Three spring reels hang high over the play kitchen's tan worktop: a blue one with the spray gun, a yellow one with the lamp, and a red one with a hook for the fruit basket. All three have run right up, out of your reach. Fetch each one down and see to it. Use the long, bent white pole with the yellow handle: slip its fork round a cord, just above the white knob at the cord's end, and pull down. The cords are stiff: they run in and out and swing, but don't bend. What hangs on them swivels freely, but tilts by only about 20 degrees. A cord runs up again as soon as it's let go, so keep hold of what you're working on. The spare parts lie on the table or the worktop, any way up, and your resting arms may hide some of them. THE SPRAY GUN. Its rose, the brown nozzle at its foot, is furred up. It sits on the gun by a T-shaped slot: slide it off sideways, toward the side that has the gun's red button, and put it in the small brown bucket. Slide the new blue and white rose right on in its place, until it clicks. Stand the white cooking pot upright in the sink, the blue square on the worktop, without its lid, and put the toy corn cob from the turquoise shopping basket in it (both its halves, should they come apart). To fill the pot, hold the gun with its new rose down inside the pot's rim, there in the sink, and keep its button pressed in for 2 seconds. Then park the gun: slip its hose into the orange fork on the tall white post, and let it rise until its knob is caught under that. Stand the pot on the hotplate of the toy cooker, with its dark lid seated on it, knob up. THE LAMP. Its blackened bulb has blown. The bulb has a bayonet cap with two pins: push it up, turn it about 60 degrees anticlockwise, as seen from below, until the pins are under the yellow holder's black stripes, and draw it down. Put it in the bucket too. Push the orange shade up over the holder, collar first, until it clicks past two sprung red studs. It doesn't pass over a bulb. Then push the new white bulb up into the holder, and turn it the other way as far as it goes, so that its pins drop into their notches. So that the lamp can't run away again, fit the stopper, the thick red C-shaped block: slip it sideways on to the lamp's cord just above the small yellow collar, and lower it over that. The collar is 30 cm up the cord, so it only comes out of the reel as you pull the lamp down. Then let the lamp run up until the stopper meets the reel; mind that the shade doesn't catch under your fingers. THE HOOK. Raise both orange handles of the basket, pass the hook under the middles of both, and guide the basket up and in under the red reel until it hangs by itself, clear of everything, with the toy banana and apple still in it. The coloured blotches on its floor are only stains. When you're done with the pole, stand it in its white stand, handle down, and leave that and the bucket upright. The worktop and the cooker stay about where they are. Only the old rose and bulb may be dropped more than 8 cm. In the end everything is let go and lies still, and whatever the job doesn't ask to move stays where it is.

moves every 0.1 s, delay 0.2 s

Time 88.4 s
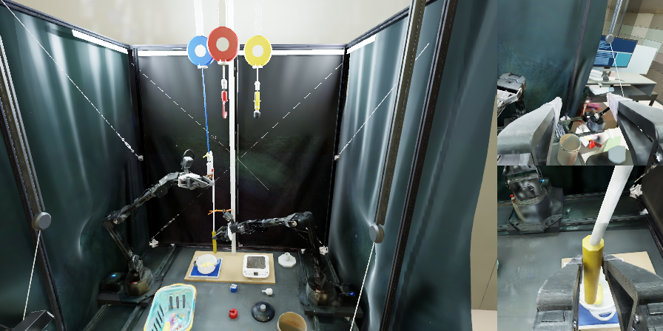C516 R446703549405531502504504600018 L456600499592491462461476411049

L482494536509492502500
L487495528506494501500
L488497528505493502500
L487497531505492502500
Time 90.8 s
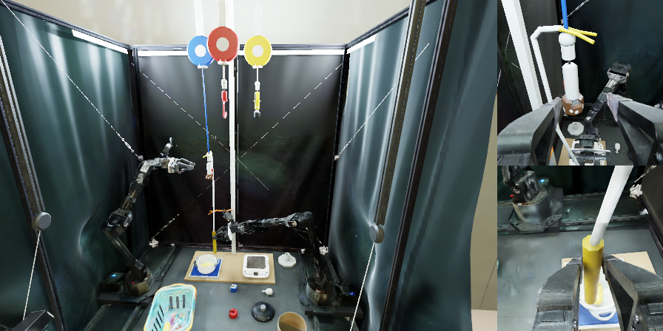C516 R446703549405531502504504600018 L426596550599501514514499401049

L499500513
L501501511
L502501509
L503501509
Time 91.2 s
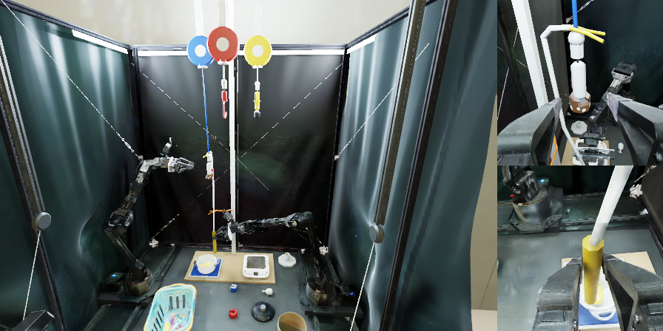C516 R446703549405531502504504600018 L425595552599501516516499401049

L503501508
L502501508
L502500506
L501500504
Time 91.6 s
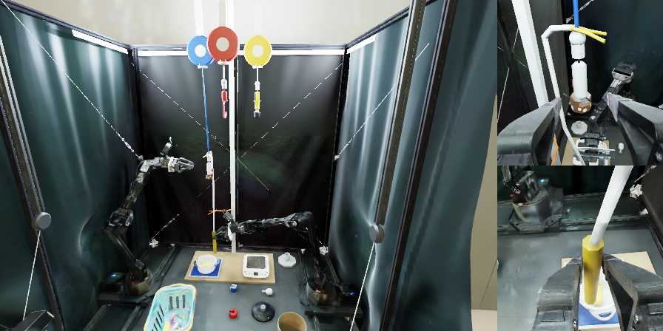C516 R446703549405531502504504600018 L425596553599501516516499401049

hold
hold
hold
L509500504500507501500
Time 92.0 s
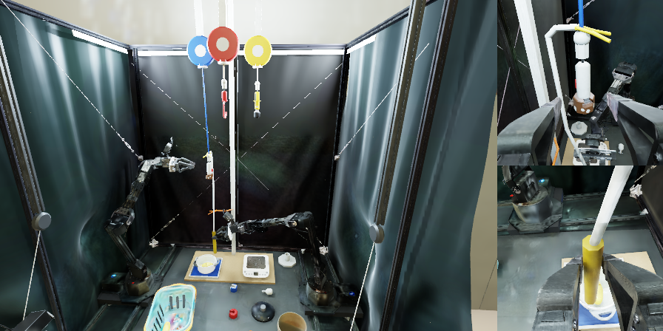C516 R446703549405531502504504600018 L426596554599501515515499401049

L519501507500515501500
L526502509500521502500
L528502507500523502500
L529501500500518501500
L527500494500512500500
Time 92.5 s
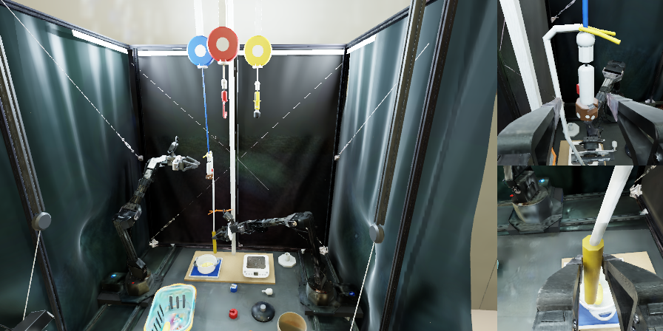C516 R446703549405531502504504600018 L432596558600503499499499400049

L524499491500508500500
L520498491500505500500
L516499494500503500500
L512498493
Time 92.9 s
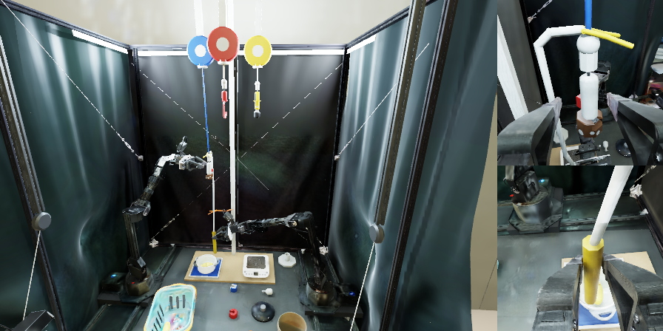C516 R446703549405531502504504600018 L440597559599503486486499401049

L510498493
L510497492
L510498492
L510498492
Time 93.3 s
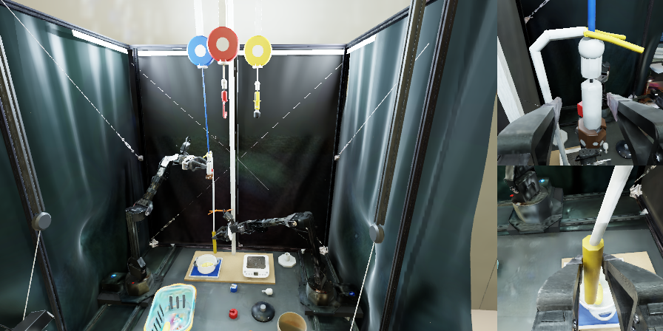C516 R446703549405531502504504600018 L444597558599503484484499401049

L508498493
L506498493
L503497493
L502497493500501500460
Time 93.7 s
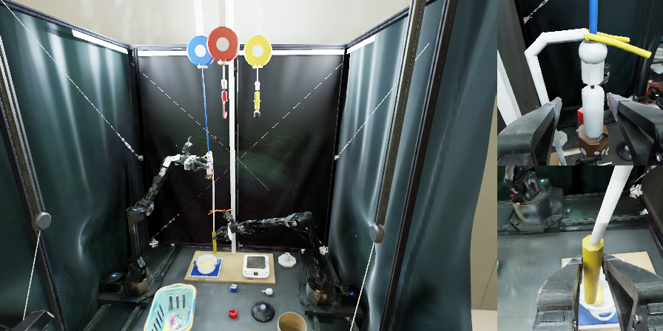C516 R446703549405531502504504600018 L447597558599504484484499401049

L501498494500501500460
L501498494500501500465
L501498494499501500479
L500499495499501500479
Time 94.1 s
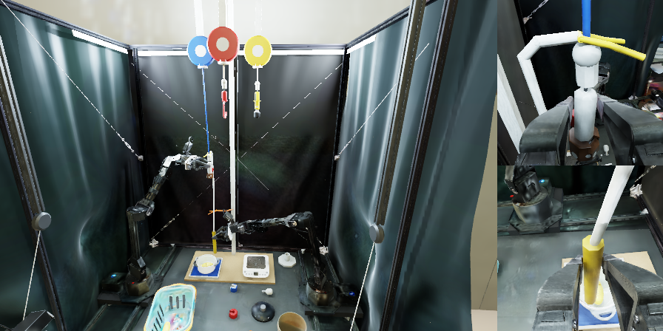C516 R446703549405531502504504600018 L447597558599504484484499401022

L500498495500501500479
L500498496
L500498496
hold
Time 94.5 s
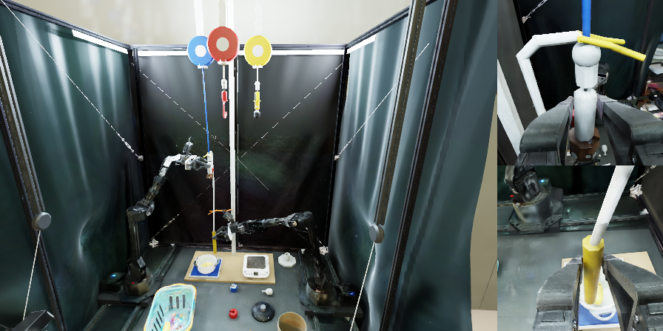C516 R446703549405531502504504600018 L448597557599504484484498401022

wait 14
R500499500 L499512500
R500497499 L499525501
R499495500 L500534502
R500493501 L502540504
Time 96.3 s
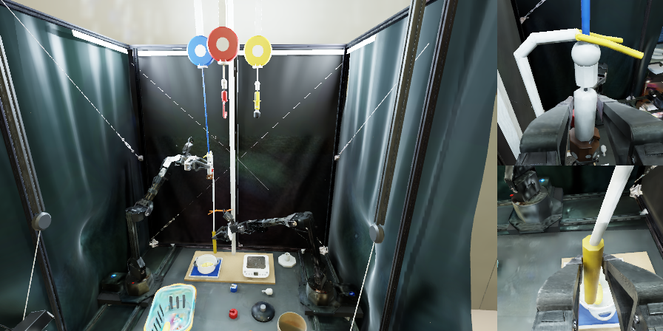C516 R446703549405531502504504600018 L447598555599503483483499401022

R499493502 L503539494
R499492505 L502535482
R499492508 L502532473
R500494510 L502531471
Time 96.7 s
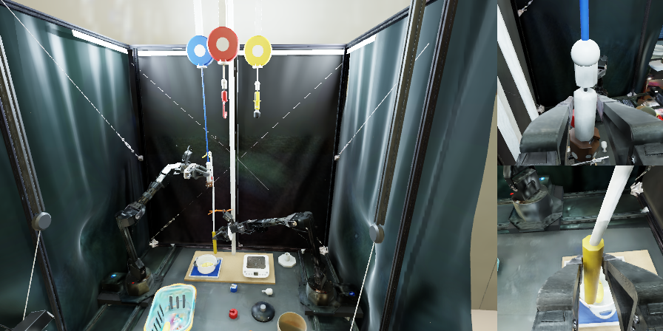C516 R446703549405532502503504600018 L446609553599503484484499401022

R500496512 L503533473
R500499511 L502533474
R499500511 L503534474
R499502511 L503534473
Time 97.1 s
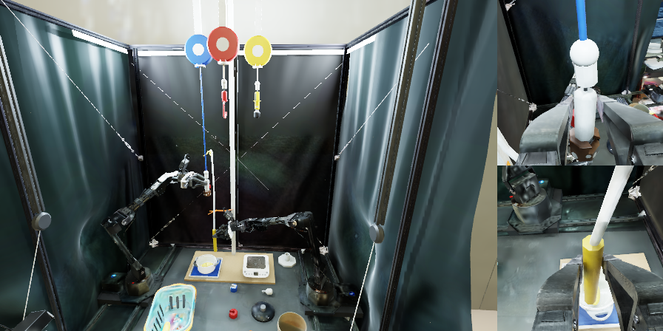C516 R446701551405531502503503600018 L445617541599502483483499401022

R513496505499499501490 L504525485
R527493499498497501490 L505517496
R538487495498495502490 L505512505
R529486496499496502490 L505510506
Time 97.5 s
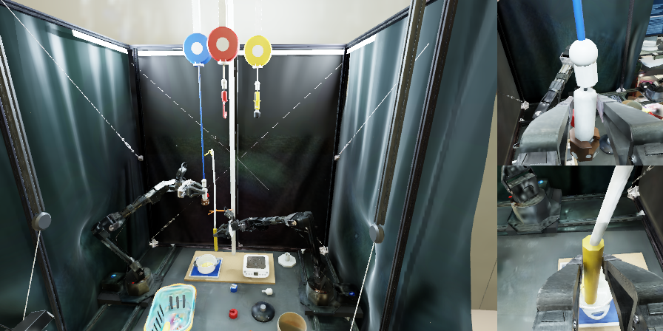C516 R448701553405531500502505600018 L444624531598502483483499402022

R530491493500497502490 L505509506
R534496488501497501490 L505509506
R539495486500496501490 L504508505
R529496491 L503506503
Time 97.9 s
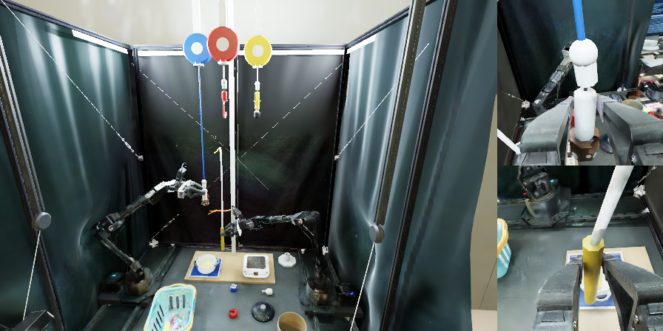C516 R459698550405530495497506600018 L445625531599502483483499401022

R530500493 L502503502
R535504492501499500490
R541504490
R531502494
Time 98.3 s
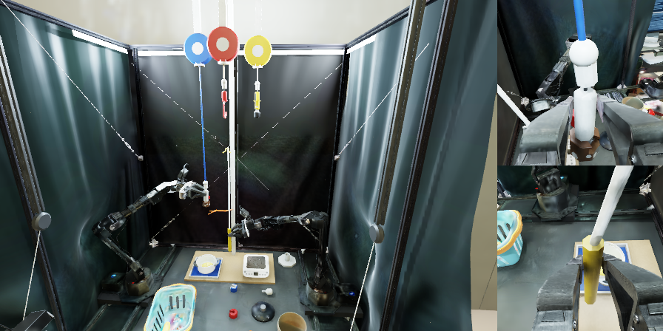C516 R470697545405529492494506600018 L446627532598504483483499401022

R530505497500501501490
R535509497500502501490
R541510498500503501490
R530508500499503500490
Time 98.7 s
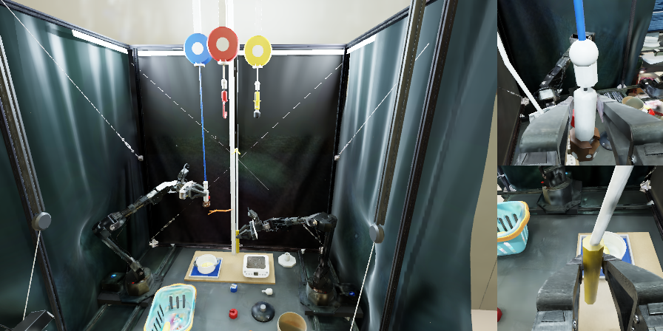C516 R481697542404528492493504600018 L446627533598504483483499401022

R530510502499504500490
R534512504500506500490
R540514506500507500490
R529511505499506500490
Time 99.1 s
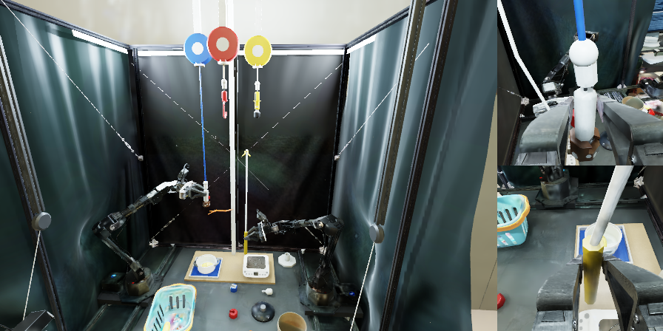C516 R493699542404528497497502600018 L446627533598504483483499401022

R528512508499507500490
R532514510499508500490
R538515515499511500490
R528513512499509500490
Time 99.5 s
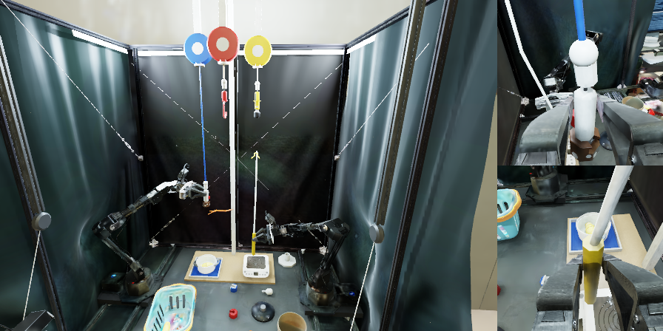C516 R504701543404527504505501600018 L446627533598504483483499401022

R527513512498509500490
R530514514498511500490
R536514520499514500490
R527513515498511500490
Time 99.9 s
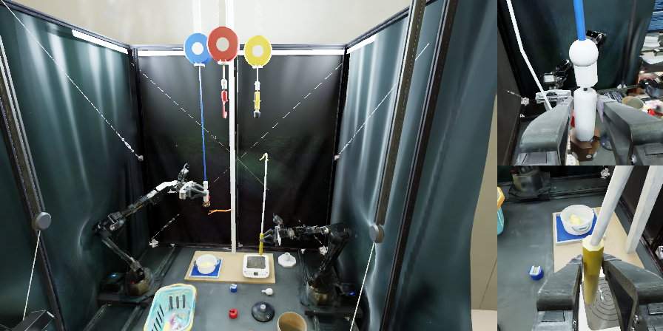C516 R515704548405527516516500599018 L446627533598504483483499401022

R526511515498511501490
R529512517498512500490
R535513522498515500490
R537513523498516500490
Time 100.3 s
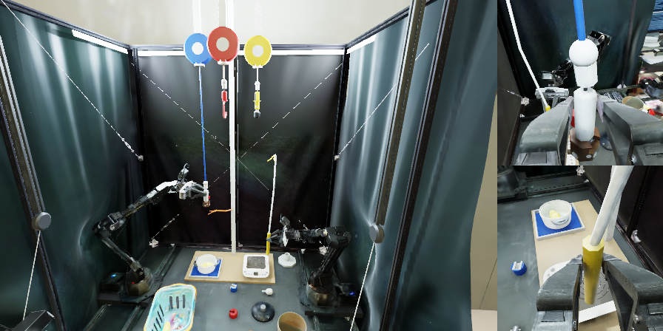C516 R526706553408526529530499595018 L446627533598504483483499401022

R538513522498516500490
R537511521498516501490
R537510520498516501490
R538510519497516501490
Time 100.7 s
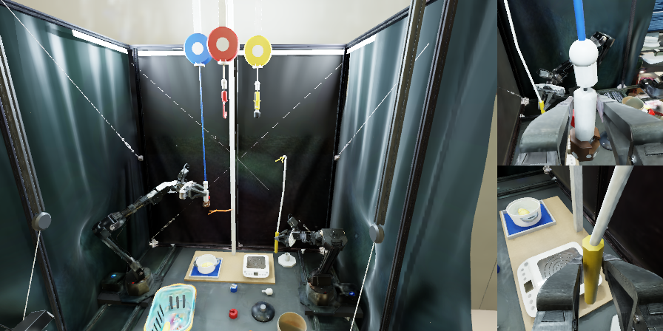C516 R539708561415526546547497588018 L446627533598504483483499401022

R537510519497515501490
R538510518497515501490
R537510515497514501490
R533510513497513501490
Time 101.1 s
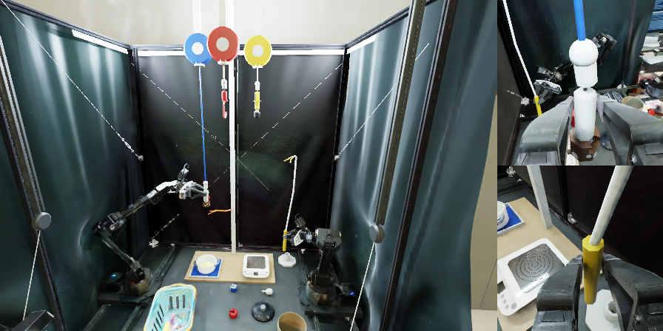C516 R553710568426526562563497577018 L446627533598504483483499401022

R527511510497510501490
R512515508497506501490
R501517507497503502490
R495519505497501502490
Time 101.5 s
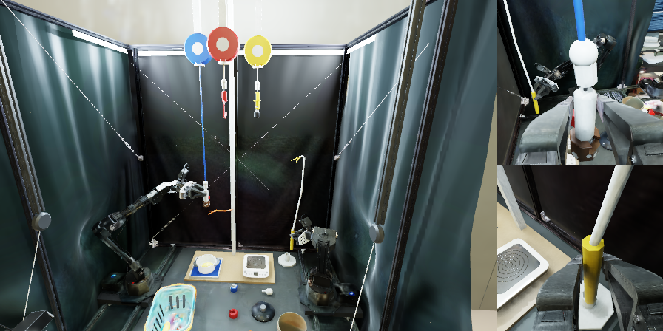C516 R564710572435526572574496568018 L446627533598504483483499401022

R494515502497500502490
R495514502496500502490
R495514502496500502490
R495516502497499501490
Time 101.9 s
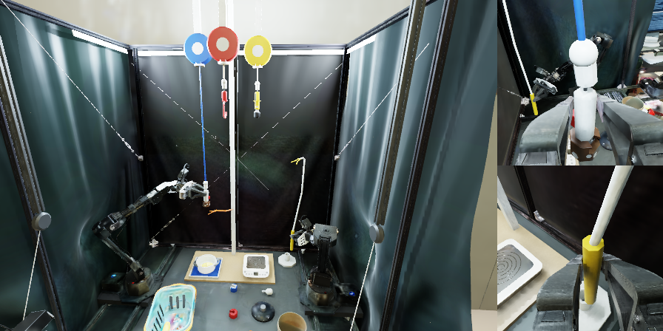C516 R563713574437525573575496566018 L446627533598504483483499401022

R495515502497499501490
R494515501497500502490
R494513500496500502490
R496511499496499501490
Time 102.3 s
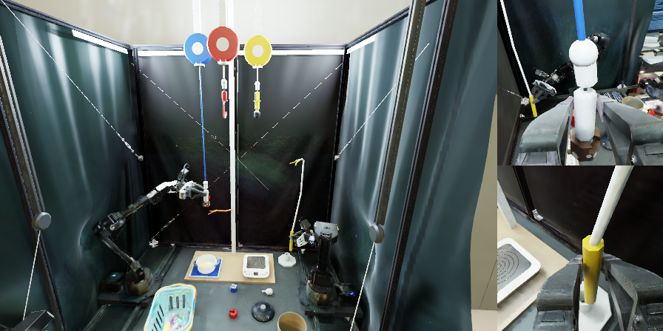C516 R563716576437525573575496566018 L446627533598504483483499401022

R498510499497500501490
R498509498
R498508498497500501490
R497509498496499501490
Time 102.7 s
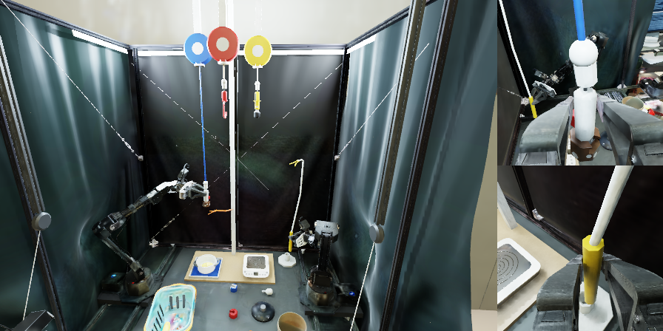C516 R562717576437525573575497566018 L446627533598504483483499401022

R498507498
R499504498
R499502499
hold
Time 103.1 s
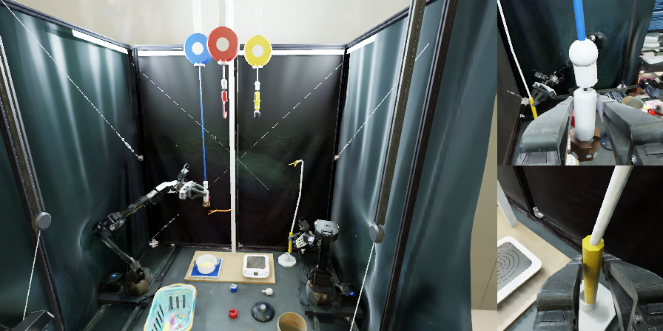C516 R562718576436527572575498566018 L446627533598504483483499401022

hold
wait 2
R498501501
R496503503
R496504503
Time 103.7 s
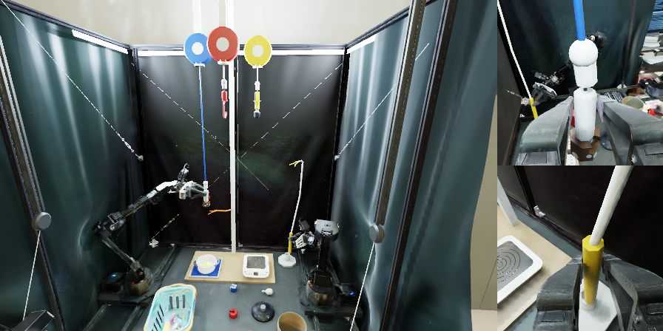C516 R561719576436527572575499567018 L446627533598504483483499401022

R496504503
R496505503
R497504503
R498505503
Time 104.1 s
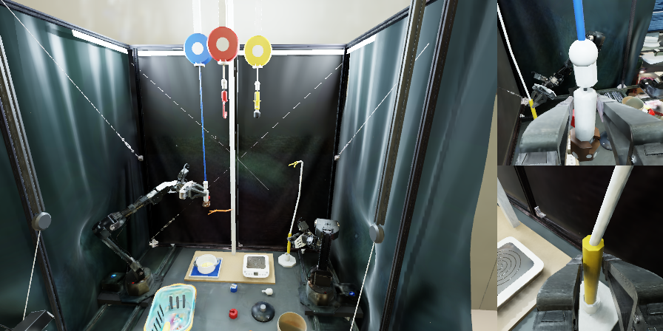C516 R560720576436527572575500567018 L446627533598504483483499401022

R498507502
R498508502
R499508503
R498507503
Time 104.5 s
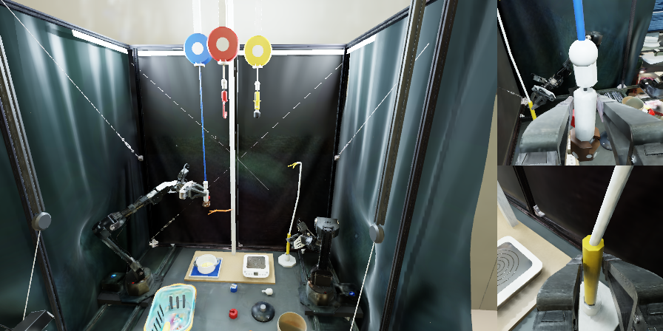C516 R559722577436527572575500566018 L446627533598504483483499401022

R499507503
R499507501
R499507500
R499506499
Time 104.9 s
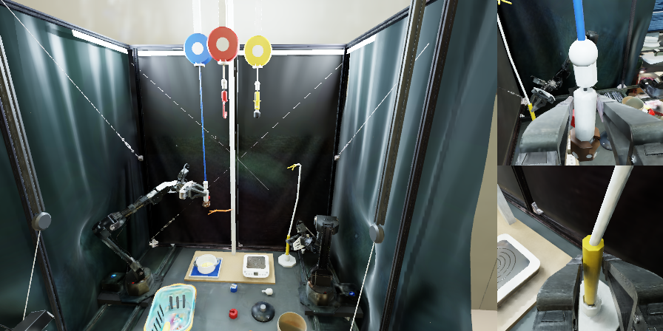C516 R558725578436527572575500566018 L446627533598504483483499401022

R500507499
R500507499
R500506498
R501506499
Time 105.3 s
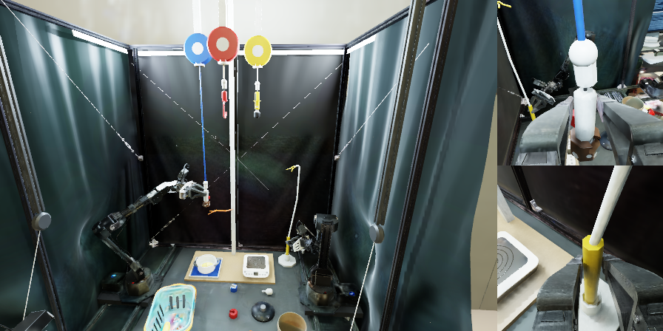C516 R558728578436527572575500566018 L446627533598504483483499401022

R501507499
R501507499
R501507499
R500508499
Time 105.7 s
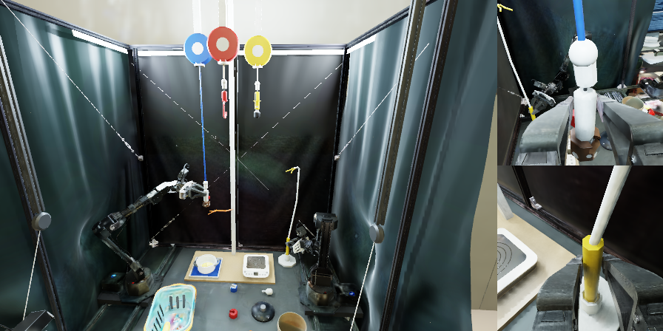C516 R558730578436527572575500567018 L446627533598504483483499401022

R501507499
R501507499
R501507499
R500507498
